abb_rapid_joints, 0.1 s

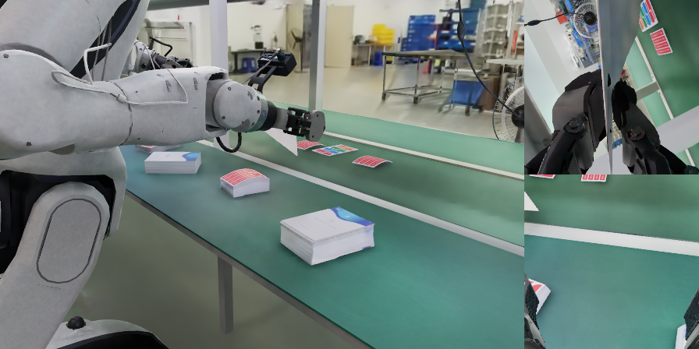R joints -129 -67 93 -137 -73 5 14, 351 -233 196, 95 17 -27, 17 -99 -1, 120. L joints 110 -41 -92 -129 155 -17 14, 399 206 239, 76 -54 -36, -13 42 -90, 2. Camera -267 -864 370, 60 73 -31, 77 -64 0
T_ROB_R: MoveAbsJ [-128.7,-67.4,92.6,-136.6,-72.8,5.0,14.3], vmax, fine, tool0;
T_ROB_R: g_MoveTo 120.2;
T_ROB_L: MoveAbsJ [109.5,-40.5,-92.3,-128.6,155.1,-16.8,14.2], vmax, fine, tool0;
T_ROB_L: g_MoveTo 1.6;

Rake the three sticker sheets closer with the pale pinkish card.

T_ROB_L: MoveAbsJ [96.6,-40.2,-83.2,-126.1,156.2,-22.2,12.4], vmax, fine, tool0;
T_ROB_L: g_MoveTo 0.0;
